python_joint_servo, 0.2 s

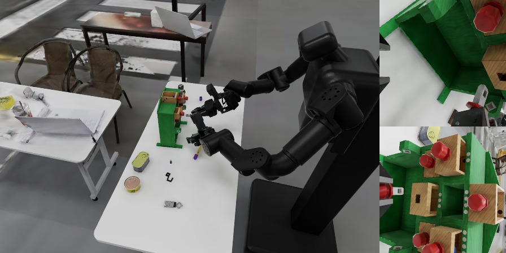R joints -23 -22 42 -105 -50 36 -42, 550 -38 171, 86 19 -47, 22 -98 1, 19. L joints -45 34 -73 -84 62 25 11, 546 39 66, 60 -48 -64, -62 -78 0, 33. Camera 330 950 1042, 17 -70 -69, -97 -24 0
right.servo_j([-0.400, -0.391, 0.735, -1.827, -0.880, 0.635, -0.728])
right.gripper.move(0.019)
left.servo_j([-0.794, 0.591, -1.279, -1.465, 1.079, 0.444, 0.201])
left.gripper.move(0.033)

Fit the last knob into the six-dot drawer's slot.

right.servo_j([-0.406, -0.356, 0.719, -1.811, -0.885, 0.640, -0.778])
right.gripper.move(0.000)
left.gripper.move(0.034)
